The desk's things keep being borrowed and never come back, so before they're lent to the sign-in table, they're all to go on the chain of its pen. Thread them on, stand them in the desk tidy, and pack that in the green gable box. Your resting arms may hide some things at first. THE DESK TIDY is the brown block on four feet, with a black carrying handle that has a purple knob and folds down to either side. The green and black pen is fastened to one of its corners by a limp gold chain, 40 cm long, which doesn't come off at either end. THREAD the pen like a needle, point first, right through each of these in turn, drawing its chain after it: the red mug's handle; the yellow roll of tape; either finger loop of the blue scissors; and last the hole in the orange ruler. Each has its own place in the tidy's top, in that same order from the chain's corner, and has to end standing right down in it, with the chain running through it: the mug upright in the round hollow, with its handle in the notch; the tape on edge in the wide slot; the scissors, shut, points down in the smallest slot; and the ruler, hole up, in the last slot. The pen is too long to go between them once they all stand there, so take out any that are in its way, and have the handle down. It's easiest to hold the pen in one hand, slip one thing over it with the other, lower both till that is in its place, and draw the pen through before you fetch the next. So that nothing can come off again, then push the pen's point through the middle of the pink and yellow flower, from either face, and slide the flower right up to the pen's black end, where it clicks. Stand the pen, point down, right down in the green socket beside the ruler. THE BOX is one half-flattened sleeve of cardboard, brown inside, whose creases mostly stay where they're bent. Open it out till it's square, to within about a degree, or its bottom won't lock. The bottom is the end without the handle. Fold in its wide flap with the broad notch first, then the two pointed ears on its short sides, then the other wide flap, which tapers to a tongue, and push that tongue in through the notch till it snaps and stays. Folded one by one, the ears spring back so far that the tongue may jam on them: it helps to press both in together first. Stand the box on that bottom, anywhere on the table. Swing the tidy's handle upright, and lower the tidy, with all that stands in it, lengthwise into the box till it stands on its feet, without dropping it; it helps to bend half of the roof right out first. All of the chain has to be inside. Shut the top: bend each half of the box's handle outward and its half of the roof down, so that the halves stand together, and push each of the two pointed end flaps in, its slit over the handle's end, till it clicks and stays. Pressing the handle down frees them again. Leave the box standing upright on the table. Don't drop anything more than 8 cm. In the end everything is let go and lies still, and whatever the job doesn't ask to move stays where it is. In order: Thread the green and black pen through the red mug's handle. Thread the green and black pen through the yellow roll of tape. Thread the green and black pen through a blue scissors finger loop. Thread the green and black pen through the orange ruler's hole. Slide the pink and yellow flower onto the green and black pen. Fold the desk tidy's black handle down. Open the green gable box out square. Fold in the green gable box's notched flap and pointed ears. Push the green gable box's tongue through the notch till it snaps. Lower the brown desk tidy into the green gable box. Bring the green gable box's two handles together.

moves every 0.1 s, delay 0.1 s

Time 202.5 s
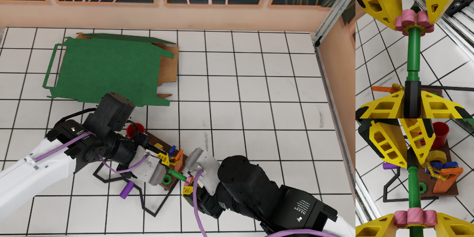C563 R512663294439569539558504582033 L500669303578560485457535417014

R498502501 L519477482499510487490
R497502501 L518478483499510487490
R497501502 L517478483499510487490
R497501502 L517478483499510487490
R497501502 L517478483499510487490
R497501502 L517478483499509487490
R497502502 L517478483499510487490
R497502502 L517478483499509487490
R497502502 L517478483499509487490
R491496503501499505490 L517479483499509487490
R486491504502499510490 L517478483499509487490
R483490505502498512490 L517478483499509487490
R480489506502498512490 L517478483499509487490
R479491506502498512490 L517478483499509487490
R476490507502498512490 L517478483499509487490
R475489508503498513490 L517479483499509487490
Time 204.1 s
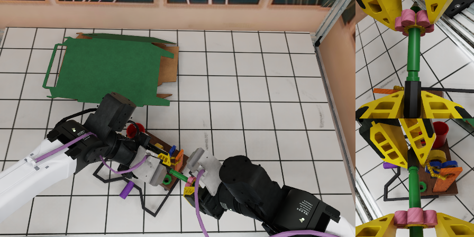C563 R512663293439569539558505581033 L500669303579560485457536418014

R473490510503498512490 L517478483499509487490
R471490512503498512490 L517478483499509487490
R471490512503498512490 L517478483499509487490
R472489512503498512490 L518478482499510487490
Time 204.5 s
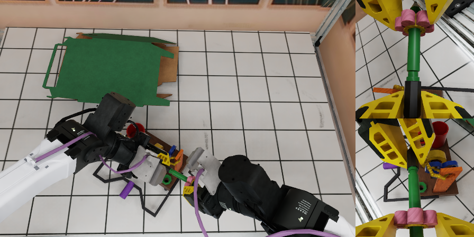C563 R512663294439569539558505581033 L500669303579560485457536417014

R473488511503498512490 L519477481499510486490
R474488510503498513490 L520477481499511486490
R474488510503498513490 L520477481499511486490
R474488510503498512490 L520476481499511486490
R474488510503498512490 L520476481499511486490
R474487510504497513490 L520476481499511486490
R474487509504497513490 L520476480499511486490
R474487509504497513490 L520476480499511486490
R474487509504498513490 L521476480499511486490
R474487510504498513490 L521476480499511486490
R474487509504497513490 L521476480499511486490
R500500500500500500490 L521476480499511486490
L521476480499511486490
L520476480499511486490
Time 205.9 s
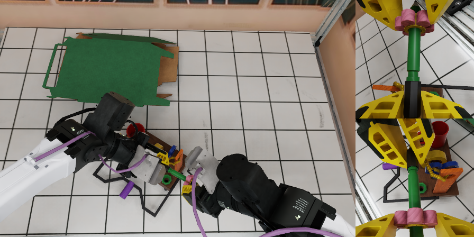C563 R511664294439569539558506581033 L499669304578561485457536417014

R498502501 L519476481499510486490
R497502502 L519477481499510487490
R497502502 L518477481499510487490
R497502502 L518477481499510487490
R497501502 L518477481499510487490
R497501502 L518477481499510487490
R497501502 L518477481498510487490
R497501502 L518477482498510487490
R490503506501500503490 L518477481498510487490
R483504510502499506490 L518477482499510487490
R477505514503499508490 L518477482498510487490
R472505517504498510490 L518477481498510487490
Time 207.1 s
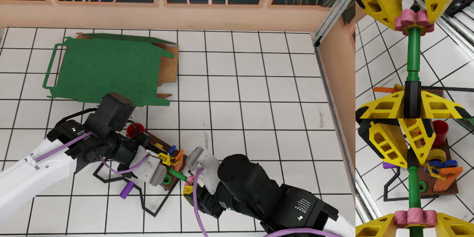C563 R512663294440570539558506581033 L500669303579560485457536418014

R471505517504498510490 L518477481499510487490
R469504517504498511490 L520475480499511486490
R468502517505497512490 L522473478499512484490
R467501518505498512490 L524471476498512483490
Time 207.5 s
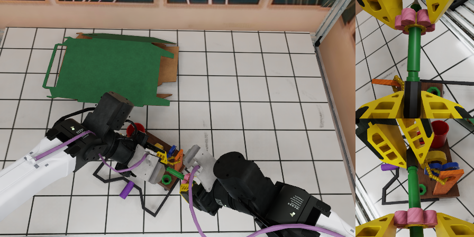C563 R510665295440570539559506581033 L498671305577563487457535417014

R467499518505498512490 L526469474498513482490
R467498517505498512490 L527468472497514481490
R468496516505498512490 L529466470497515480490
R467495516505498512490 L531465469496516479490
